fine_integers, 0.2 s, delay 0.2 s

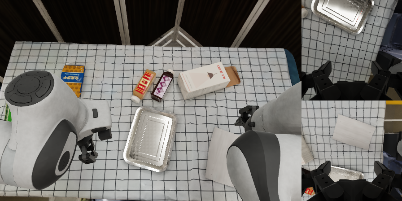R 333 -267 310, 0 0 -100, -100 0 0, 85. L 331 150 270, -6 -3 -100, -97 -24 7, 78. Camera 225 -17 872, 36 0 -93, 2 -100 1
33302,-26701,30990,22156,-22221,40,8489,33079,14969,27014,24220,-18984,-415,7782

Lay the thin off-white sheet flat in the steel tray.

33443,-28763,30942,22241,-22040,128,8489,33124,9040,23705,25289,-16638,-657,7288
